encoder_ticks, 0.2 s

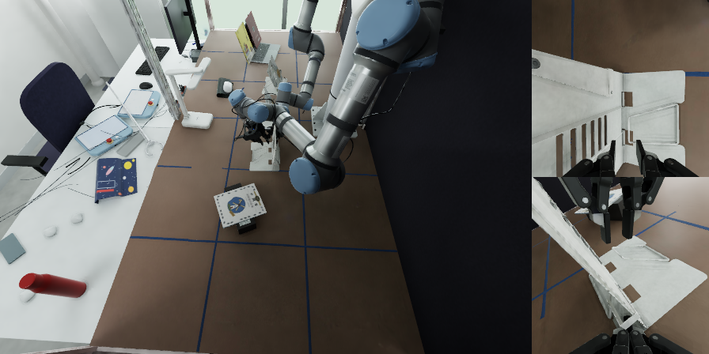R joints 16 -36 54 -18 97 34, 350 201 18, 14 72 -68, 82 -47 -33, 0. L joints -44 -118 -97 -75 -138 -137, 411 282 101, -38 0 -93, 93 1 -38, 32. Camera 375 1096 1008, 2 -55 -84, -100 -3 0
2225,1642,2666,1846,3150,2430,0,1542,702,940,1196,479,490,32

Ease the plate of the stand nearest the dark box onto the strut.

2224,1643,2663,1843,3149,2430,0,1523,678,791,1300,537,448,31
